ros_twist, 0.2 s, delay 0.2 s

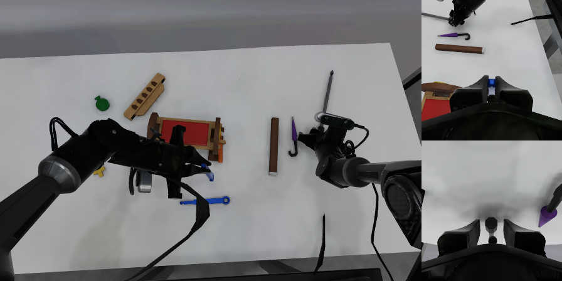R 438 -309 19, 65 -22 -73, 33 95 0, 35. L 306 32 201, -4 -72 -70, -100 5 1, 9. Camera 177 18 774, 31 -1 -95, -3 -100 0

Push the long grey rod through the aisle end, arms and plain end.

right_twist: {linear: {x: 0.002, y: 0.000, z: 0.000}, angular: {x: 0.00, y: 0.00, z: 0.00}}
right_gripper: {position: 0.035}
left_twist: {linear: {x: 0.000, y: 0.000, z: 0.000}, angular: {x: 0.00, y: 0.00, z: 0.00}}
left_gripper: {position: 0.000}
